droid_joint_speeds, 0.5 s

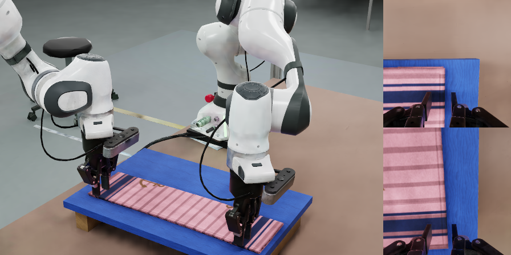R joints 35 -14 55 -157 21 147 65, 27 -137 121, 0 0 -100, 10 -99 0, 32. L joints -43 47 -19 -76 14 124 -67, 433 -95 118, 1 -6 -100, 10 -99 6, 31. Camera 1003 -1040 892, -55 72 -42, 80 60 0

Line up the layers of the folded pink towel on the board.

[0.20, -0.42, -0.28, 0.03, 0.18, -0.44, -0.19, 0.57, 0.04, -0.12, -0.04, -0.01, -0.02, -0.11, 0.21, 0.63]
